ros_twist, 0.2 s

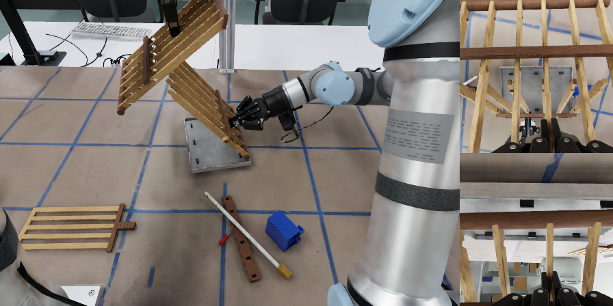R 542 -17 103, -17 89 -42, -98 -20 -4, 7. L 555 113 362, 2 -8 -100, 98 20 0, 7. Camera -88 -10 630, 70 -1 -72, 0 -100 1

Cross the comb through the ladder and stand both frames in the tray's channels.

right_twist: {linear: {x: -0.001, y: 0.000, z: -0.018}, angular: {x: 0.00, y: 0.00, z: 0.00}}
right_gripper: {position: 0.000}
left_twist: {linear: {x: 0.001, y: -0.015, z: -0.024}, angular: {x: 0.00, y: 0.00, z: 0.00}}
left_gripper: {position: 0.000}
